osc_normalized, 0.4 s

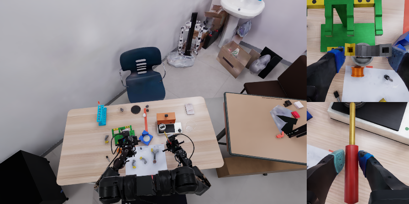R 295 -162 58, 68 23 -70, 31 -95 -1, 18. L 329 124 140, 68 6 -73, 7 -100 -1, 58. Camera -42 -37 1251, 50 -3 -87, -11 -99 -2

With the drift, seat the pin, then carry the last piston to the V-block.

[0.000, 0.000, 0.000, 0.000, 0.000, 0.000, 1.00, 0.126, 0.023, -0.033, -0.004, 0.007, 0.039, 0.63]
